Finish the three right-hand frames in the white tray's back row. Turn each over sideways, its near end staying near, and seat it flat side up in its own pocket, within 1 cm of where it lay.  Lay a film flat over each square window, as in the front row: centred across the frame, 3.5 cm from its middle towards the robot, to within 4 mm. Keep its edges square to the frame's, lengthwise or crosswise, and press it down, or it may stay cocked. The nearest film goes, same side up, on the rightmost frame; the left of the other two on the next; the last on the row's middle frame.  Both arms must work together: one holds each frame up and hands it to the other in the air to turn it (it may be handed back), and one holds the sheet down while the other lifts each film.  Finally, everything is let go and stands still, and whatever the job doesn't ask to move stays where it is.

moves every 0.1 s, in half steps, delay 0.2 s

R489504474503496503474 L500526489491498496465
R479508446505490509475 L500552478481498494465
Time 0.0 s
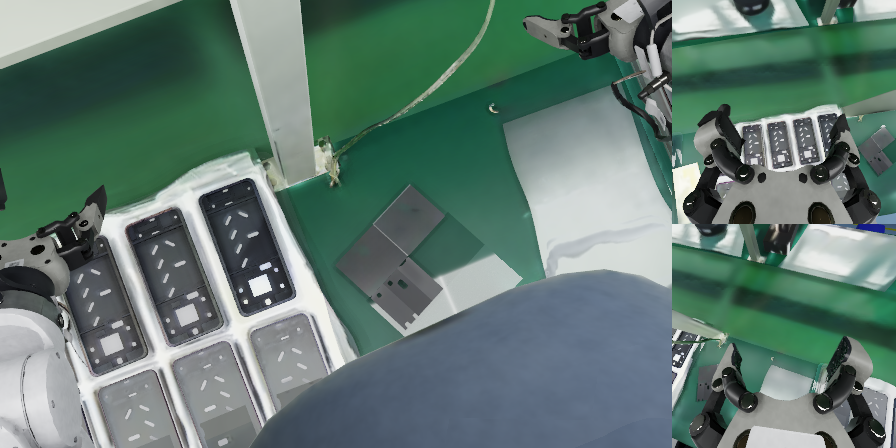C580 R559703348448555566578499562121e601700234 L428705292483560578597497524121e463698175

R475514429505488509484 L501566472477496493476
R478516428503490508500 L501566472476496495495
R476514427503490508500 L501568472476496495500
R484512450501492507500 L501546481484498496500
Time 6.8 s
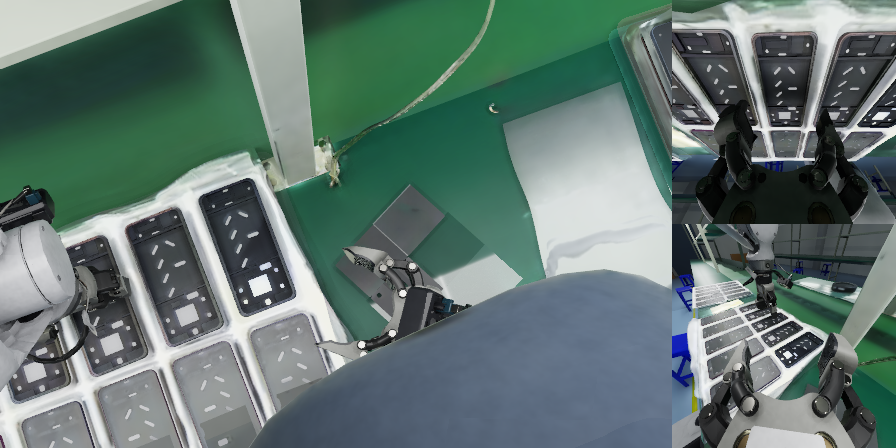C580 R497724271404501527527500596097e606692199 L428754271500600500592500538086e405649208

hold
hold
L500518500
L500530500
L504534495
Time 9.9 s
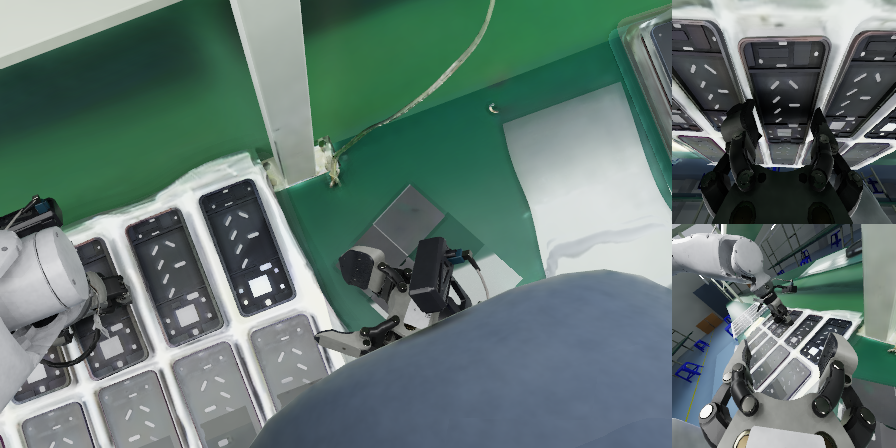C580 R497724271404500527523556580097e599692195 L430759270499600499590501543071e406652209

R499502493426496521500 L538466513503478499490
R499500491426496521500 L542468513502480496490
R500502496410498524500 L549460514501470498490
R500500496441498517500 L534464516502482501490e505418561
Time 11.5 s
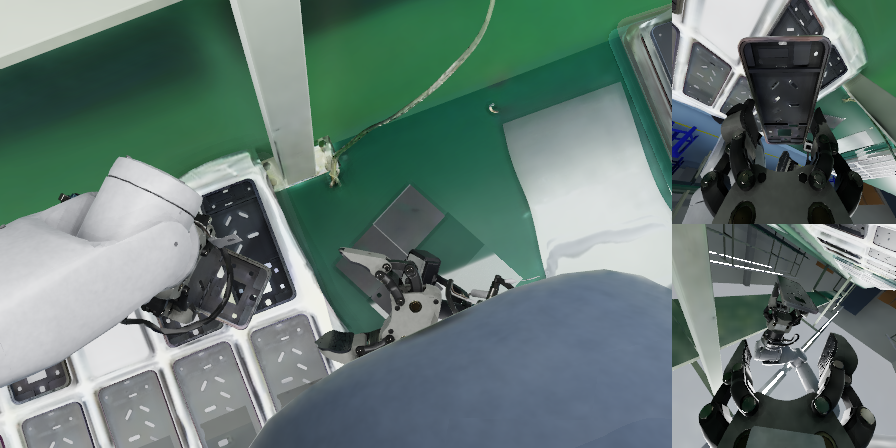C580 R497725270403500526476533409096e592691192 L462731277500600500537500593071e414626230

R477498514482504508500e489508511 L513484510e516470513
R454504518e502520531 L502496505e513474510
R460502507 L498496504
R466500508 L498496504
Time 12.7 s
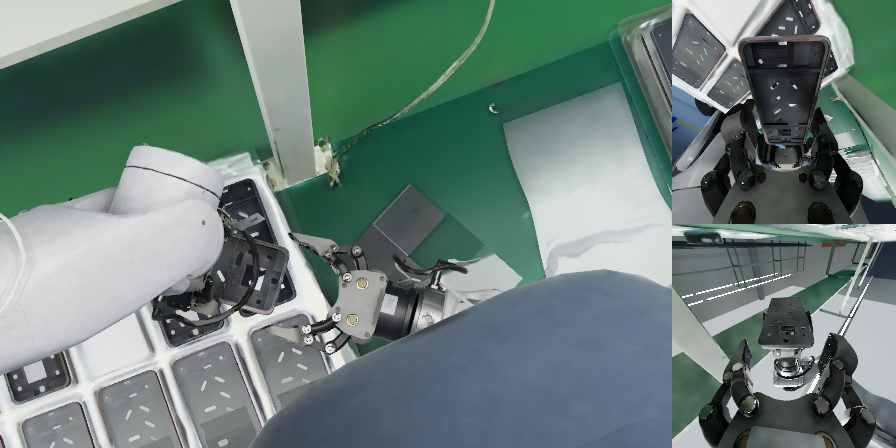C580 R482725274404500527473500404096e584695197 L467726279499600500527500596071e420617235

R487500505e508508516 Le510480506
R488500502 Le512480507
R493500501
R497500503
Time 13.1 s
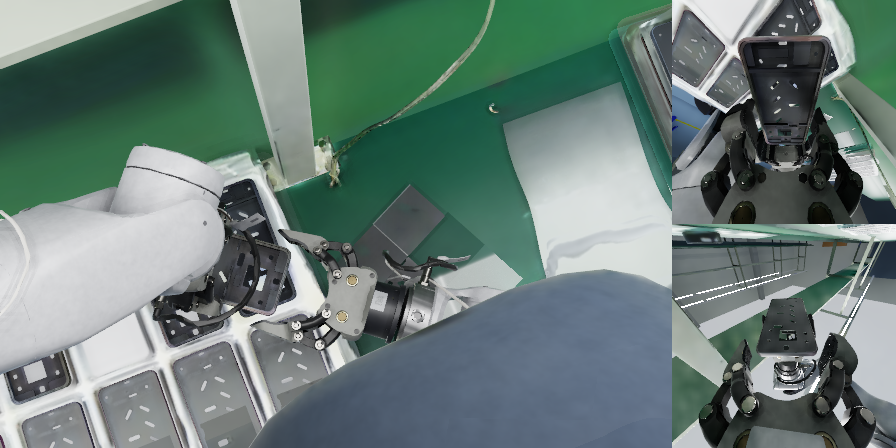C580 R480725275404499527473500404096e584696199 L467726279500600500527500596071e420616235

R497500501500500500460
R499500502502500501460
R499500502502500501460
R499498502500502500460
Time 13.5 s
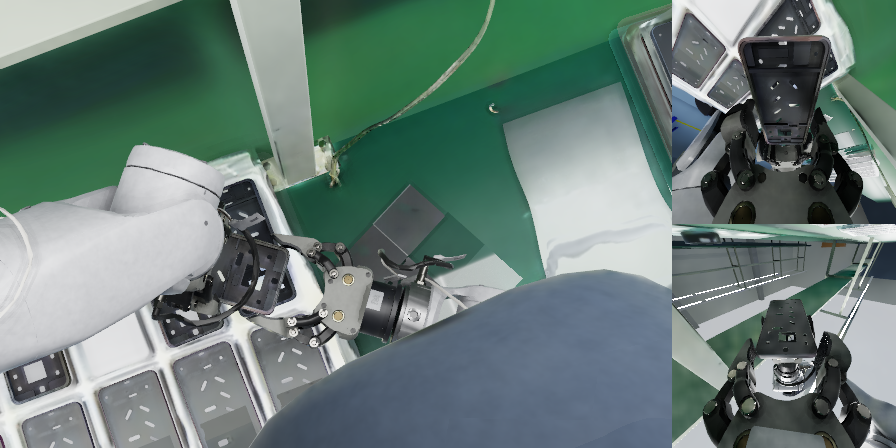C580 R479725275404500527473500404085e583697199 L467726279499600500527500596071e421615236

R502498501500502500460
R502498501500500500460
L501500498501500498530
L501500498501500498530
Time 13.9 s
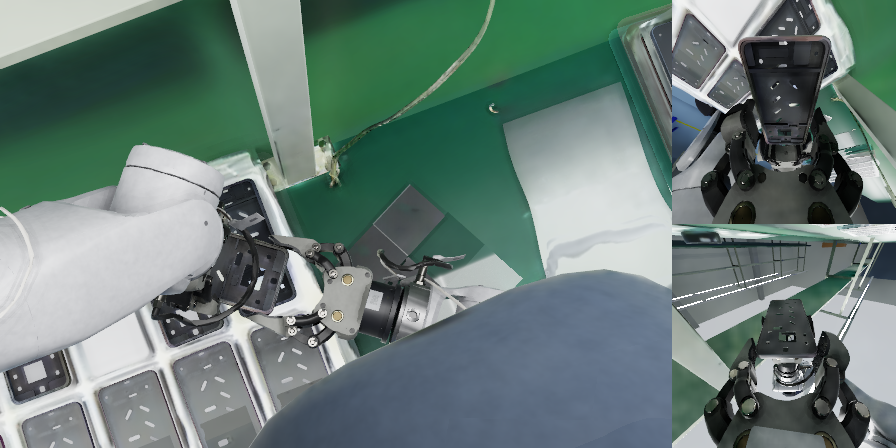C580 R479725275404500527473500404081e583697199 L467726279499600500527500596071e421614236

L500500500500500500526e504494502
L497500501500500500507e506494502
hold
hold
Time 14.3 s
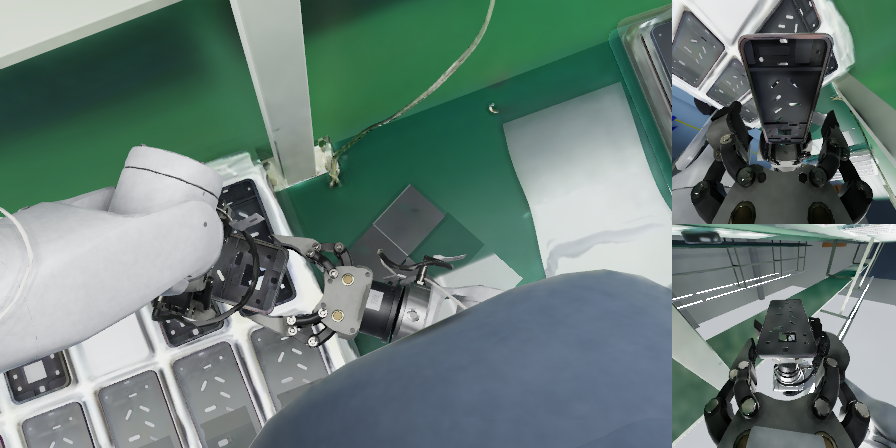C580 R479725275404499527473500404081e583697199 L467726279500600500526500596100e421614236

hold
R500502500544500488490
R500502500588500476490
R499500493603498471490
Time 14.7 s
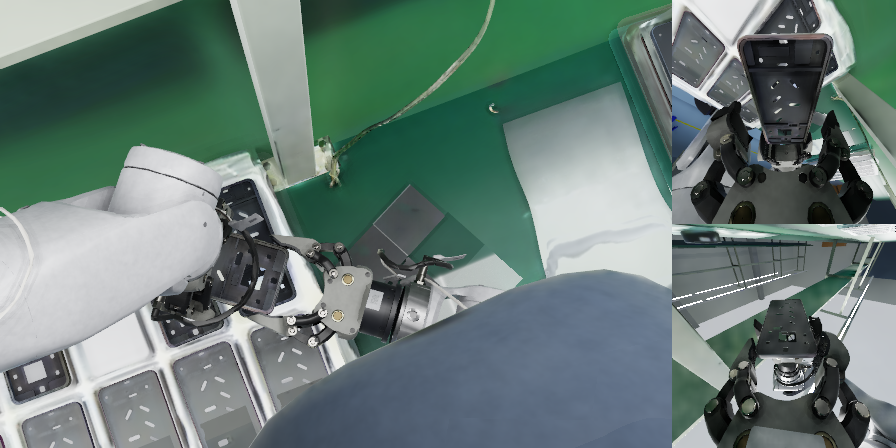C580 R479725275404499527473500404081e583697199 L467726279500600500527500596100e421614236

R499502493601498470490
R499500493600496472490
R500498496603496471490 Le510488506
R500500496601498470490 Le512486507
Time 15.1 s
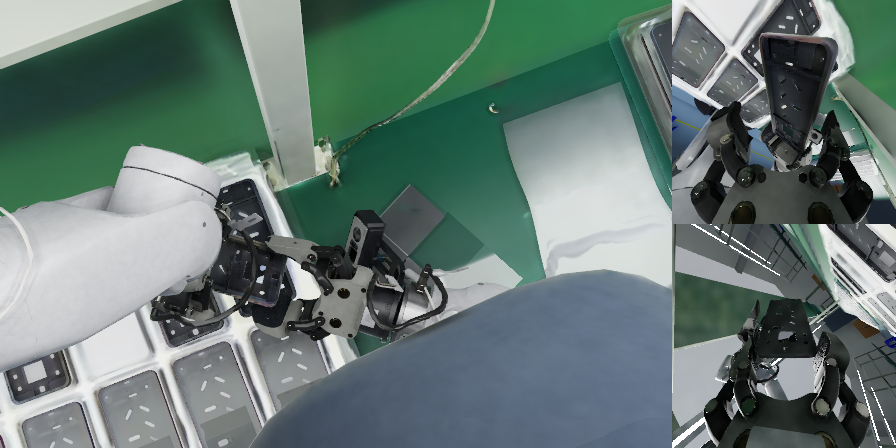C580 R479725276404499528480573434081e593699207 L467726279500600500526500596100e422613236

R500500496600498472490
R499498497602498473490e512500513
R499500497602500473490e507500509
R498500499600500472490
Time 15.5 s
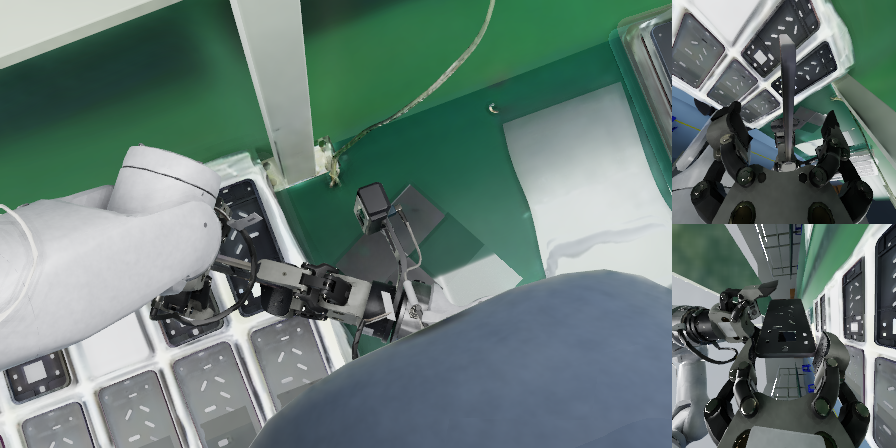C580 R479725276404500527498600493081e598699213 L467726279500600501527500596100e423612236

R499500497600498472490
R501498498602500473490 Le510488506
R499498497600500472490 Le512488507
R498498495600498472490
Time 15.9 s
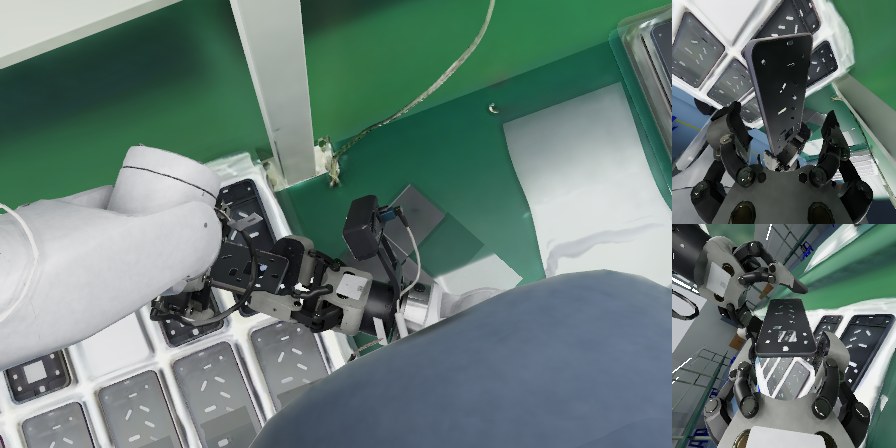C580 R479725276404500527520568571081e601699216 L467726279500600500526500596100e423612237

R499496497600498472490
R499498497559498483490e508500512
R500498496515498495490e499500497
hold
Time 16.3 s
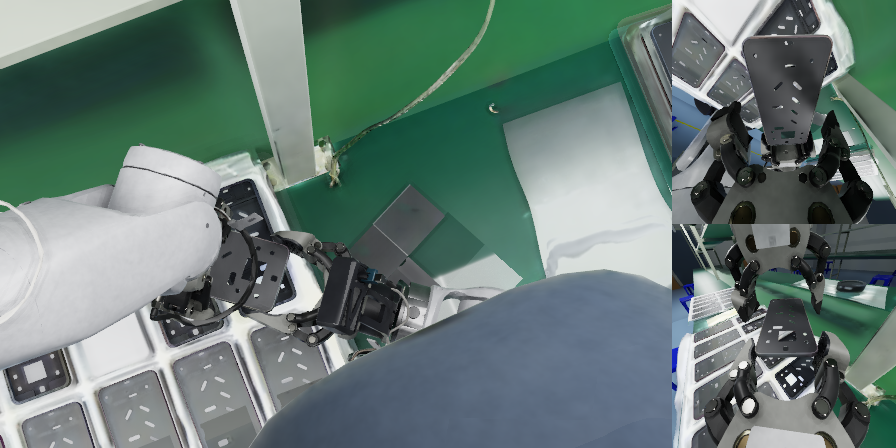C580 R479725276404500528528507596081e604699220 L467726279500600500527500596100e424610237

hold
hold
hold
L500500500500500500460
L500500500500500500460
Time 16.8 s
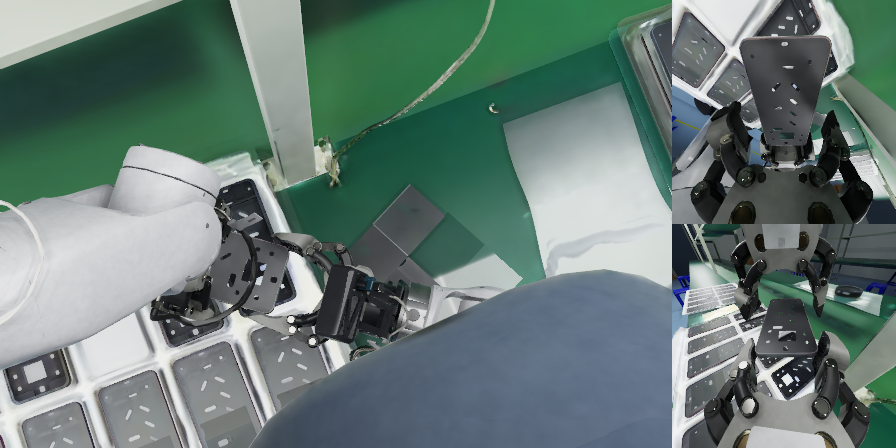C580 R479725276404500527527500596081e604699220 L467726279500600500526500596100e424610237

L501500498500500500460
L501500498500500500460
L500500500500500500460
L500500500500500500460
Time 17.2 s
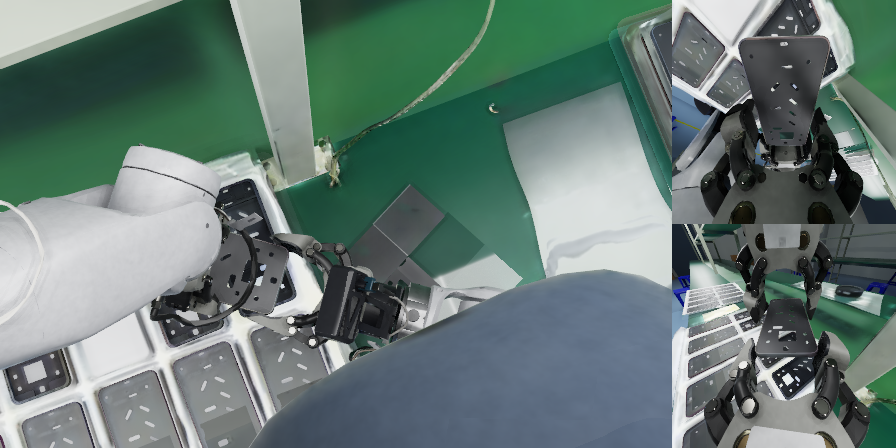C580 R479725276404500527527500596081e604699220 L467726279500600500526500596072e424610237

R500500500499500502515
R500500500500500500515
R500500500500500500514
hold
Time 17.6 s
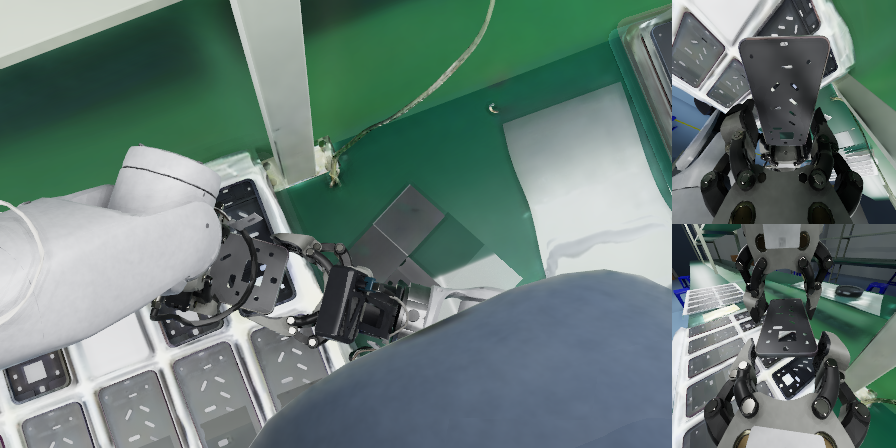C580 R479725276404500527527500596081e604699220 L467726279500600500526500596072e424610237

hold
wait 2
R529502493
R558502485
R564506481
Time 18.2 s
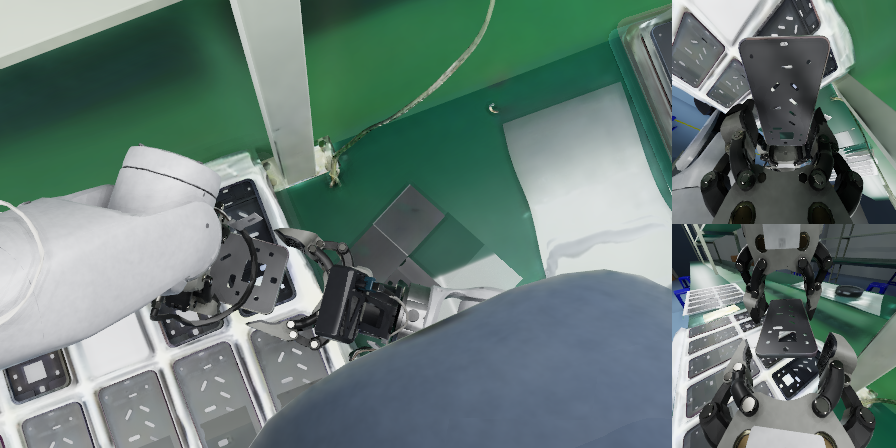C580 R480725275404500527527500596095e605698219 L467726279500600500526500596072e424610237

R565504479 L488506497500508500490
R569502479 L476514495499518502490
R556504484 L475516492499514502490
R527506492 L464524492500520500490
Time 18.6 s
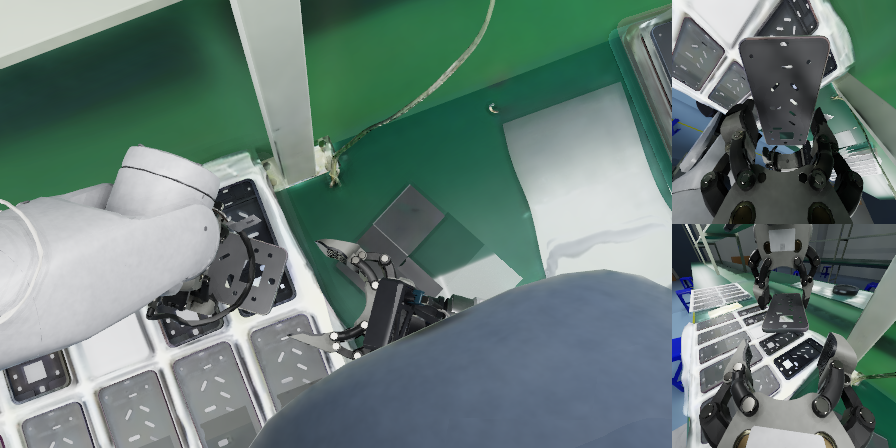C580 R492724272404499527527500596095e614694217 L466727279500600501531499595072e423610237

R505500498 L448532489500532500490e489502491
L435538484499536502490e490498492
L433536485500536504490
L434536486501536503490
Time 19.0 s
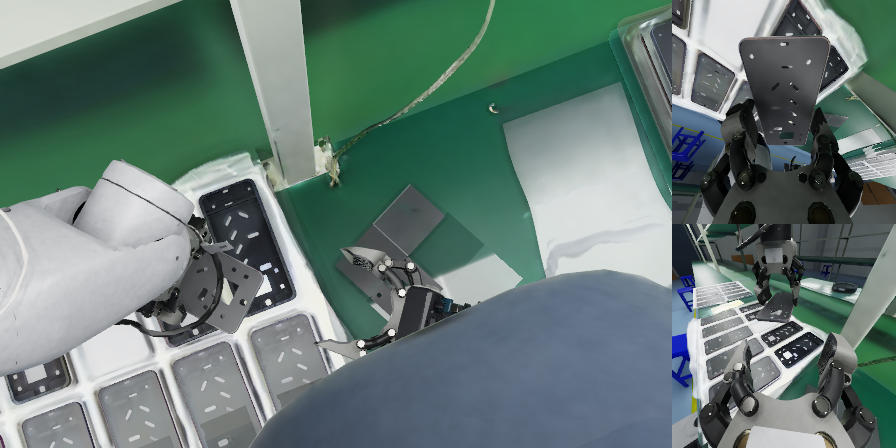C580 R497725271404500527527500596095e618691216 L458732277500600501549499587072e421612235

L434536486499536502490
L435538484499536502490
L434538486499536502490
L433538483499536502490
